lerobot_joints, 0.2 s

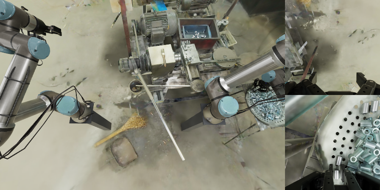R joints 14 -61 122 -147 -91 -194, 236 -924 713, -5 7 -100, -88 -47 1, 20. L joints 72 -126 113 -103 -82 -15, 376 550 1204, 46 0 -89, 2 100 1, 88. Camera -237 12 1846, 34 2 -94, 1 -100 -2
{"right_j1.pos": 13.9, "right_j2.pos": -60.5, "right_j3.pos": 122.5, "right_j4.pos": -147.5, "right_j5.pos": -91.4, "right_j6.pos": -194.4, "right_grip.pos": 23, "left_j1.pos": 71.5, "left_j2.pos": -125.6, "left_j3.pos": 112.5, "left_j4.pos": -103.0, "left_j5.pos": -81.7, "left_j6.pos": -15.1, "left_grip.pos": 100}

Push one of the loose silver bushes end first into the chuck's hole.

{"right_j1.pos": 13.8, "right_j2.pos": -59.9, "right_j3.pos": 122.5, "right_j4.pos": -148.0, "right_j5.pos": -91.2, "right_j6.pos": -194.4, "right_grip.pos": 23, "left_j1.pos": 71.5, "left_j2.pos": -125.6, "left_j3.pos": 112.5, "left_j4.pos": -103.0, "left_j5.pos": -81.7, "left_j6.pos": -15.1, "left_grip.pos": 100}
